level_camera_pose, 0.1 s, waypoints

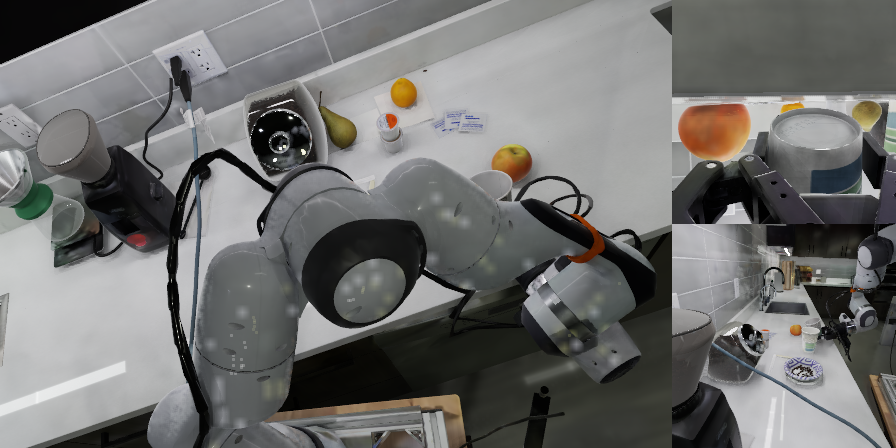R 82 892 452, -37 27 89, -92 -1 -38, 67. Camera 925, -23 85 47, 97 26 0
R520723363463527589408499462067

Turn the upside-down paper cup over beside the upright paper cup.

R522725364462526589408499461084
